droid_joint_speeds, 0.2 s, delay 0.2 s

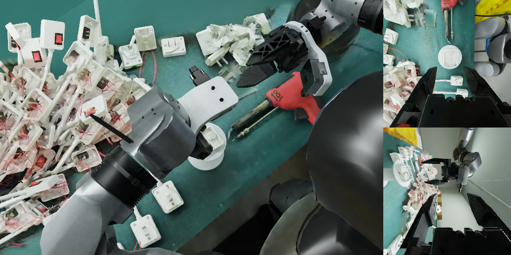R joints -52 -61 55 27 -70 -67 -72, 246 -77 179, 2 99 17, -3 -17 99, 57. L joints -90 52 -65 -26 -48 73 -49, 228 30 123, -4 -31 -95, -100 8 2, 53. Camera 63 165 770, 27 -20 -94, -62 -78 -1

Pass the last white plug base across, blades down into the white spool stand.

[0.00, 0.00, 0.00, 0.00, 0.00, 0.00, 0.00, 0.30, 0.01, 0.00, 0.00, 0.00, 0.00, 0.00, 0.00, 0.34]
